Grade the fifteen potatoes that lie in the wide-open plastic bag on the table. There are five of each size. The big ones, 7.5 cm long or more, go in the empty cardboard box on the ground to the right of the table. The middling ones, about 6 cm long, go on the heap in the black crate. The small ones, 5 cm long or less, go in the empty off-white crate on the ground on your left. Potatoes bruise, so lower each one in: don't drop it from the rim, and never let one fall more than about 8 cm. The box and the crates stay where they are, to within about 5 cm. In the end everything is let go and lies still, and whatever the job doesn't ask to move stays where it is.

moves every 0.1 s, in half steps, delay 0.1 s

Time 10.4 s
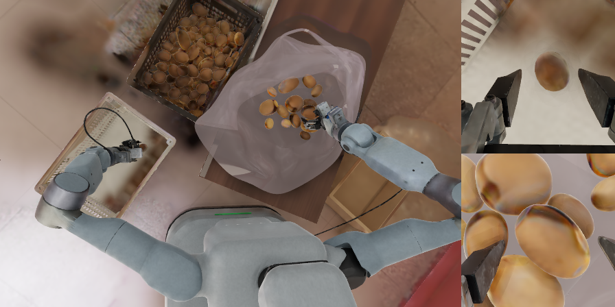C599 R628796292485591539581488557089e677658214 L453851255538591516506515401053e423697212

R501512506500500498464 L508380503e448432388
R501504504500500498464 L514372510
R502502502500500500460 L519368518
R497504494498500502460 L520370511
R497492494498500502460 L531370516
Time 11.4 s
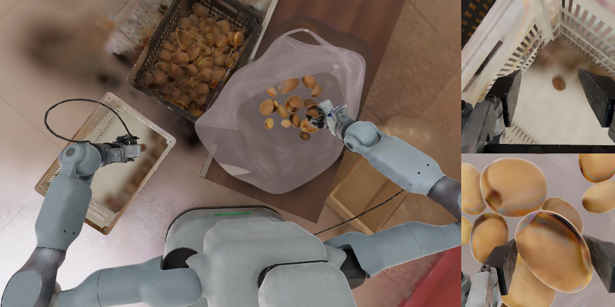C599 R629786291487591539581488557062e678655210 L462793258538591516506515401053e413694164

R501474496 L516482498
R500492500 L508494499
hold
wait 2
R513494492 L508490501
R524490482 L514484502
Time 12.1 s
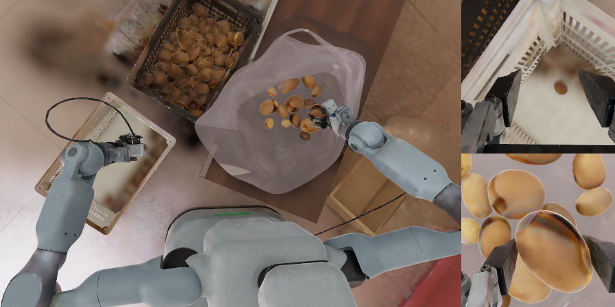C599 R630782290486591539581488557062e679652202 L464791258539591516506515401053e413694163

R551478460 L527474506504506501500
R570468441e509464408 L537468507505508503500
R591466428e492442400 L560458510507512503500
R608466422 L579454513507518505500
R613476415 L591458515509520507500
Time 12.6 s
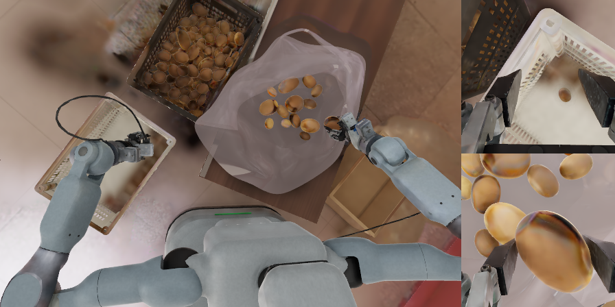C599 R648776275485591539581489558062e679644185 L475782259537591516498518402053e413692168

R617480413 L595462517511522507500
R618490408 L599470512509524507500
R620496408 L599474514509524507500
R618504408 L601480512511524508500
R620508410 L600484510509524509500e520472598
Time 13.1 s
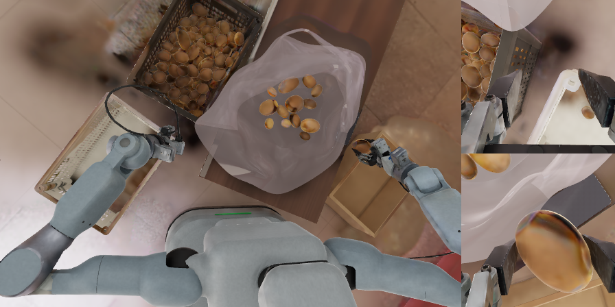C599 R675773252485591539581488558062e673633172 L500775264534592518478527406053e414682188

R617526413 L602488508509526509500e529480605
R615542415 L603490512509528509500
R598572421 L600494510509528509500
R589594431 L601496514509526509500
R571614443 L599500512509526509500
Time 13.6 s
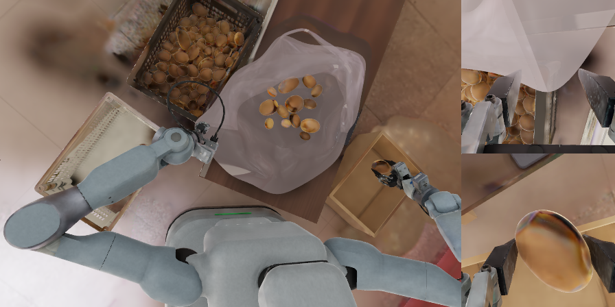C599 R700787233485591540581488557062e678641171 L526772267531593518454531417053e426675216

R562622453 L599500516509526509500e573492601
R547628463 L599504516507524509500e581498598
R540632470 L601506516507524507500
R531634477 L598510518509524507500
R527636480 L598514518509522507500
